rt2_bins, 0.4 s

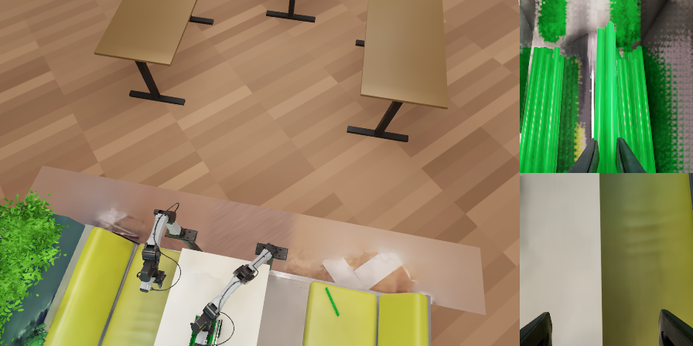R 356 -289 569, 57 0 -82, 0 -100 0, 68. L 575 8 386, 68 -12 -72, -1 -99 16, 13. Camera 407 311 2421, -41 -8 -91, -19 98 0

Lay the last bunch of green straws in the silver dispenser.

0 128 128 128 128 128 128 78 128 128 128 127 128 128 191
